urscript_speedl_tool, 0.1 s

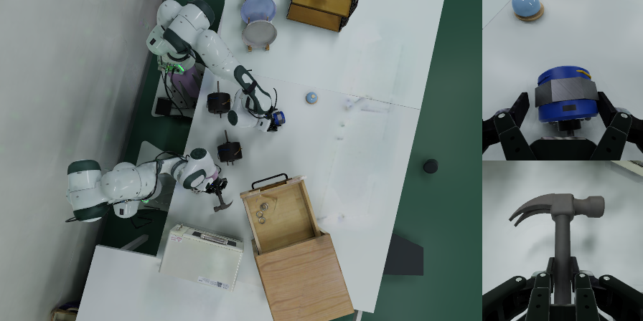R -118 1488 -88, 19 83 -53, -94 0 -33, 21. L 199 1520 310, 70 70 14, 20 1 -98, 87. Camera 1554, 0 100 5, 100 0 0

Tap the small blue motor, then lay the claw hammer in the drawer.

speedl(in_tool([0.000, 0.000, 0.000, 0.00, 0.00, 0.00]), a=5) # right
rq_move(254) # right
speedl(in_tool([0.000, 0.000, 0.000, 0.00, 0.00, 0.00]), a=5) # left
rq_move(12) # left
